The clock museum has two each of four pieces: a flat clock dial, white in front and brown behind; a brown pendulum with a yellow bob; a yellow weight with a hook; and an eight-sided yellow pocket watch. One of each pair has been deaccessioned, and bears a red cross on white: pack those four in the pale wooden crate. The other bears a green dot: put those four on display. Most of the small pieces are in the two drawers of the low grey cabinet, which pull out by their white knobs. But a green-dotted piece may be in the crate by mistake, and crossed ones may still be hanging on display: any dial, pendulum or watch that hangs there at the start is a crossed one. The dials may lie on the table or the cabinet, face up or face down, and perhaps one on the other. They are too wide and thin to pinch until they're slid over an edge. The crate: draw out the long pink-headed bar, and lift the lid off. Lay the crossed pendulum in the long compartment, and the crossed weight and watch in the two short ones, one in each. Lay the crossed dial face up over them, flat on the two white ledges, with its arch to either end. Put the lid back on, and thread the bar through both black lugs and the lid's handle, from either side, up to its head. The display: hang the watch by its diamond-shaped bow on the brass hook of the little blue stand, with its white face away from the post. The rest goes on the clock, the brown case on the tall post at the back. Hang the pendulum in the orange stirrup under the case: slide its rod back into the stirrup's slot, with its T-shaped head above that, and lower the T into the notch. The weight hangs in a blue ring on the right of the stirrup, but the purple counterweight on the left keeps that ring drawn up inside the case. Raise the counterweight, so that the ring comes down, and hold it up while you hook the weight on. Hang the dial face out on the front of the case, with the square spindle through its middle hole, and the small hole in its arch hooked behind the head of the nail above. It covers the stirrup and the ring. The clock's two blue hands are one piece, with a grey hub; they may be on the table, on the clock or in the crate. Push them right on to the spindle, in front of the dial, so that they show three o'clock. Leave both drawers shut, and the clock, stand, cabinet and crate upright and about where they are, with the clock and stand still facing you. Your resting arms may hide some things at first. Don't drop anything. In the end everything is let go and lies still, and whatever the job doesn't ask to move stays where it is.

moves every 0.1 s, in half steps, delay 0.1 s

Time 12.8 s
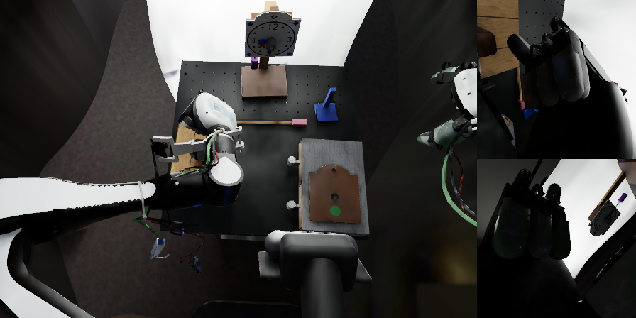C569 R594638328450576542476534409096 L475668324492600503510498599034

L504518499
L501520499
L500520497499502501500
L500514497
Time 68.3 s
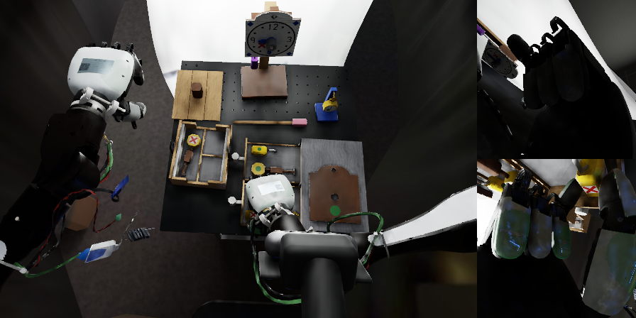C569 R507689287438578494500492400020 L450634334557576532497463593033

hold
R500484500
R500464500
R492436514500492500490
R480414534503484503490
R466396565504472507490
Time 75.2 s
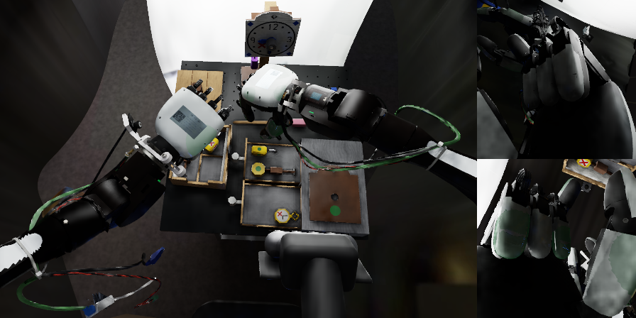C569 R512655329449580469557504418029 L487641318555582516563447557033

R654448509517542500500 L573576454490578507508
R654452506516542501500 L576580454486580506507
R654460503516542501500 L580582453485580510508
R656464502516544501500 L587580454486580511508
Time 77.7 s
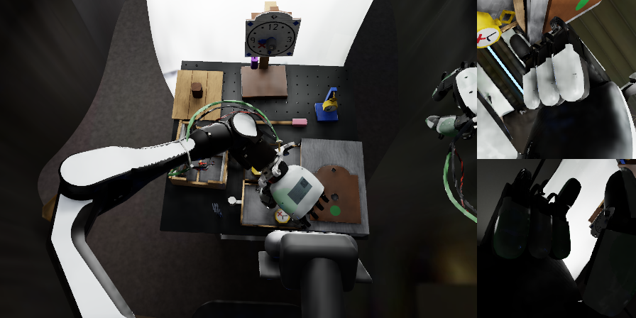C569 R596638329450576542475533409029 L525686287476585452580490441043

L496518496
L496518493499504501500
L496518493
L494514494
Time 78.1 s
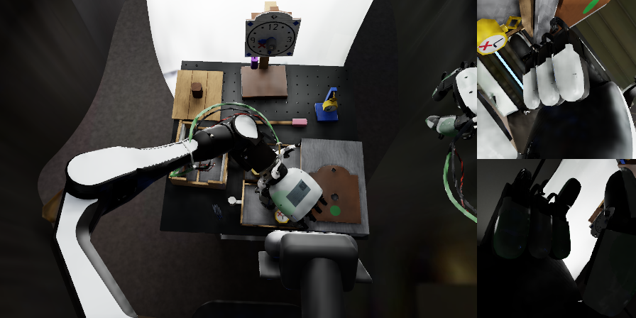C569 R596638329450576542475533409029 L525688287474585453579490439043

L496510496499502501460
L497506497499502501460
L497506497499502501470
L497506497499500501470
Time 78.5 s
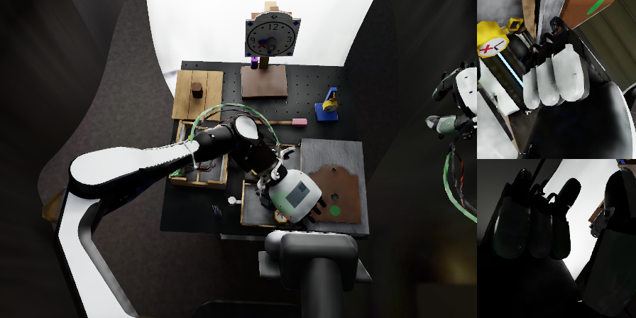C569 R596638329450576541475533409029 L525689286474584453578490438034

L497506497500500500470
L497504497
L497504497
L496504499
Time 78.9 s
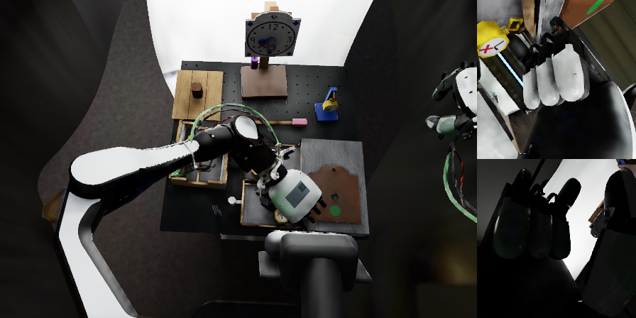C569 R596638329450576541475533409029 L525689286474584453578489438034

L496504499
L496504499
L497504500
L497504500
L499504499
L497504497
L493488499
L489472500
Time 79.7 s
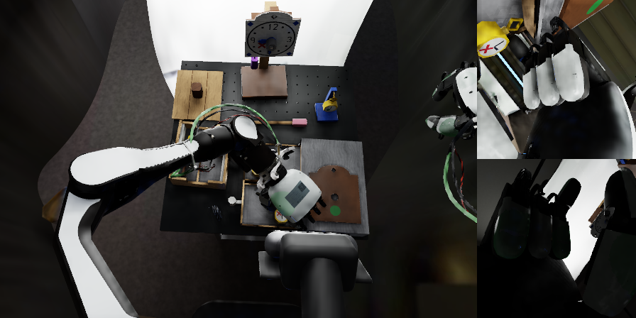C569 R596638329450576542475533409029 L525689286474584453578489438034

L479458499501488501490
L475444500501476499490
L456444499501452496490
L436456499503434494490
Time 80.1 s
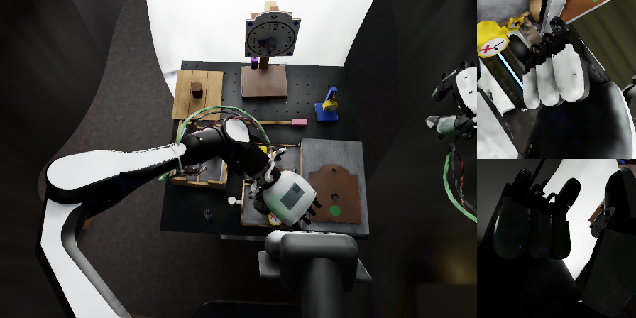C569 R596638329450576542475533409029 L520685284477583450584491446034

L415468506504420499490
L400476513503414503490
L397476530501412504490
L394478542500414506490
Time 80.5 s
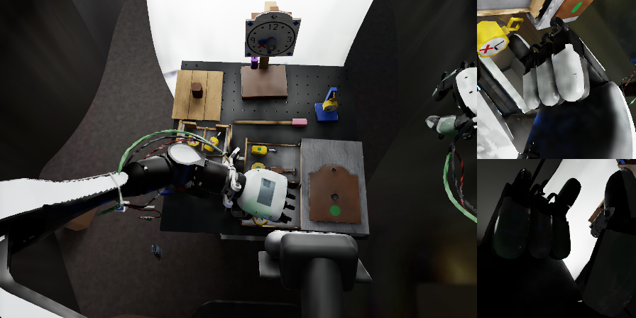C569 R596638329450576542475533409029 L509680284507584446599487493034

L397480561501416507490
L401480571500418506490
L409480584500420506490
L416482591500422503490
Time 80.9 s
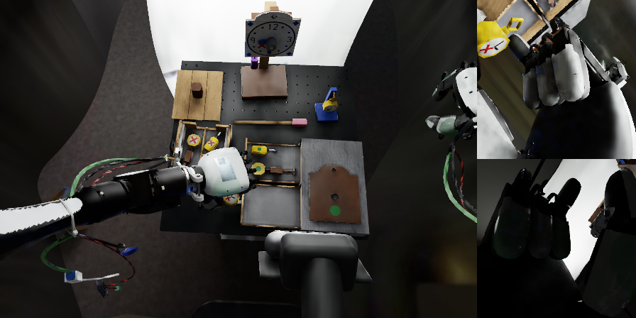C569 R596638329450576542475533409029 L492677297534584458587488547034

L435494580501438501490
L457508561500454500490
L482518533500476497490
L501522513499492496490
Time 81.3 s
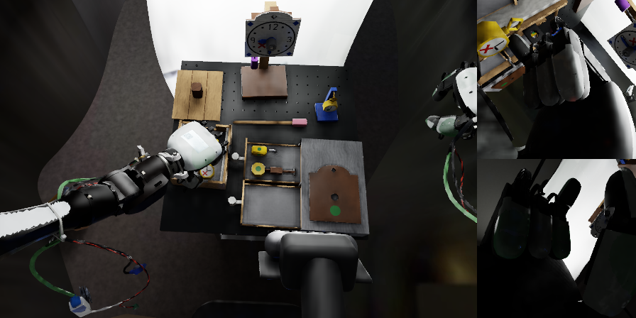C569 R596638329450576542475533409029 L480677310545585474563490577034

L506512506
L507500507
L506496506
L504494507
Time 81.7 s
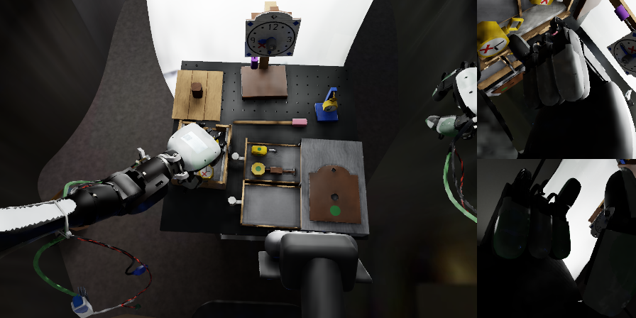C569 R596638329450576542475533409029 L479680311546585474562490578034

L504494507
L504494507
L504494507
L503496506
L504496504
L503496503
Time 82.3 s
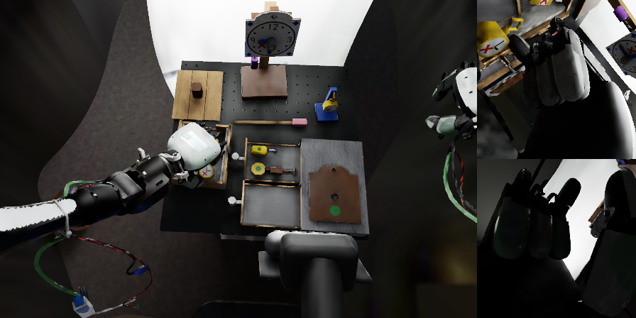C569 R596638329450576542475533409029 L480680311547585474561490578034

hold
hold
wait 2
L501508499
L503516497500498503490
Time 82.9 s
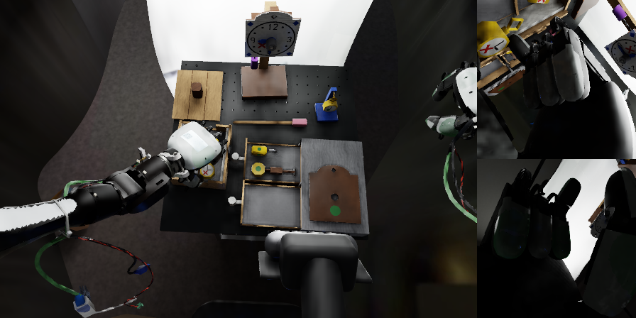C569 R596638329450576542475533409029 L480679311547585475561489579034

L503520497
L503520491
L501520493
L499520496
